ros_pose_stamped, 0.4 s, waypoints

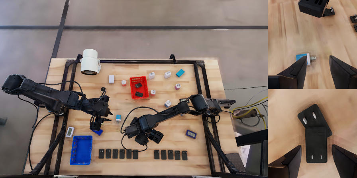R -131 -67 29, -1 -8 -100, 56 83 -7, 40. L -68 141 134, -14 -65 -75, -98 22 0, 29. Camera -302 15 1041, 41 -1 -91, 0 -100 1
right_pose: {position: {x: -0.1308, y: -0.0669, z: 0.0289}, orientation: {x: 0.292, y: 0.955, z: -0.041, w: 0.007}}
right_gripper: {position: 0.0404}
left_pose: {position: {x: -0.0676, y: 0.1411, z: 0.1343}, orientation: {x: 0.585, y: -0.730, z: 0.222, w: 0.274}}
left_gripper: {position: 0.0292}

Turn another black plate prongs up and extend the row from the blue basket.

right_pose: {position: {x: -0.1309, y: -0.0671, z: 0.0204}, orientation: {x: 0.293, y: 0.955, z: -0.043, w: 0.007}}
right_gripper: {position: 0.0234}
left_pose: {position: {x: -0.0675, y: 0.1411, z: 0.1343}, orientation: {x: 0.585, y: -0.730, z: 0.222, w: 0.274}}
left_gripper: {position: 0.0297}
